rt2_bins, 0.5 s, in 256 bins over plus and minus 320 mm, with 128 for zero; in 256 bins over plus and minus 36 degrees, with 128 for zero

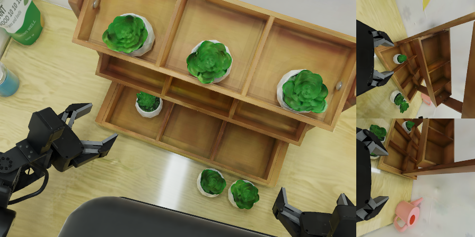R 257 -222 146, 80 14 -58, 16 -99 -2, 107. L 276 208 154, 70 -48 -53, -56 -83 0, 75. Camera 154 16 906, 22 6 -97, 26 -97 0

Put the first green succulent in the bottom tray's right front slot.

0 102 161 114 125 116 199 0 128 128 128 128 128 128 76
